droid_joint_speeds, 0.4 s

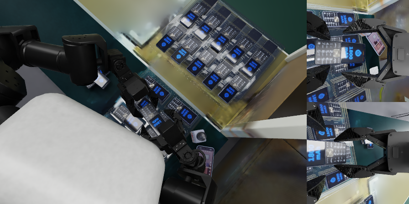R joints 12 -33 33 -151 20 59 58, 231 13 175, 13 72 -68, 98 -18 0, 92. L joints -10 53 -37 -145 1 51 -61, 235 42 173, -11 -64 -76, -99 17 0, 55. Camera 183 -34 891, 13 12 -99, 69 -73 0

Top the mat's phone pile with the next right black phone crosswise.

[0.00, 0.00, 0.00, 0.00, 0.00, 0.00, 0.00, 0.00, 0.67, 0.01, 0.59, 0.00, 0.25, -0.15, 0.26, 0.56]
